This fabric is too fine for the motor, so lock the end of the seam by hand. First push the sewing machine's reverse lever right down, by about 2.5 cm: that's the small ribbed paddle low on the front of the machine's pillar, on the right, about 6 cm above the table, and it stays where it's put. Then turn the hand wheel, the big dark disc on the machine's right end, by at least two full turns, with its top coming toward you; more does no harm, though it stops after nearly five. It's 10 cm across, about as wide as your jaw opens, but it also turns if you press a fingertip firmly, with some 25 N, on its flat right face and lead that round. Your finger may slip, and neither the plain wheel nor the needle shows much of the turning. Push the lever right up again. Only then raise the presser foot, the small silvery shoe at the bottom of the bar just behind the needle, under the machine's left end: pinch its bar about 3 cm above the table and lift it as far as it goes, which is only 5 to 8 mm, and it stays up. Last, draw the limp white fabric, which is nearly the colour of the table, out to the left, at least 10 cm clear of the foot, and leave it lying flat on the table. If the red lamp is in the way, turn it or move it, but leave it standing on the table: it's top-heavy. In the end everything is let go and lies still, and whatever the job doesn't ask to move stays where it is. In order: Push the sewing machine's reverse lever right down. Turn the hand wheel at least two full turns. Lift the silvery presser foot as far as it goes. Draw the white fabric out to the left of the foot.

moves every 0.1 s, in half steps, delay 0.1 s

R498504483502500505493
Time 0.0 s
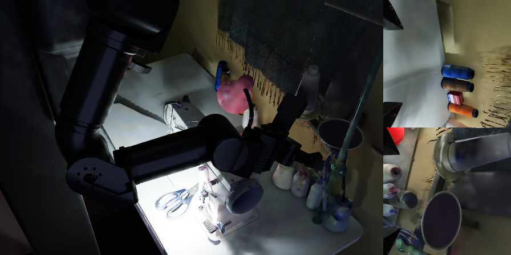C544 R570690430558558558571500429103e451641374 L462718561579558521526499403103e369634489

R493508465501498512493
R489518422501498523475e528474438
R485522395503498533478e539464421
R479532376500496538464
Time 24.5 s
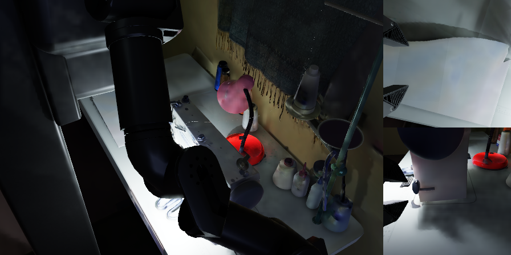C544 R525728384467561572528579445028e492627354 L418734560531591474436501423062e359608541

hold
hold
hold
hold
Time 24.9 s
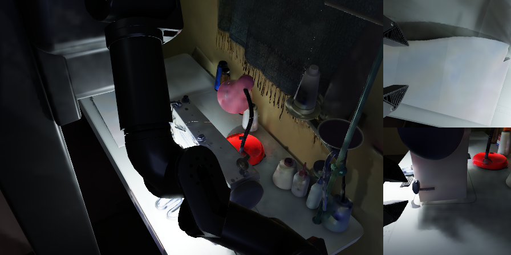C544 R525728384467561572528579445028e492627354 L418734560531591474436500423062e359608541

hold
hold
hold
hold
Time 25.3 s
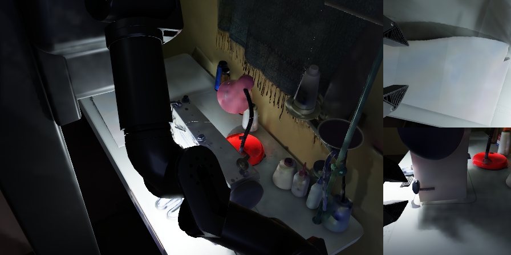C544 R525728384467561572528579445028e492627354 L418734560531591474436500423062e359608541

hold
hold
hold
hold
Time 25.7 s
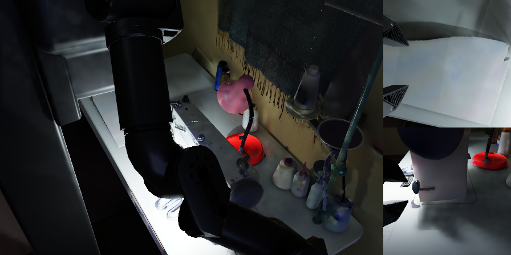C544 R525728384467561572528579445028e492627354 L418734560531591474436500423062e359608541

done
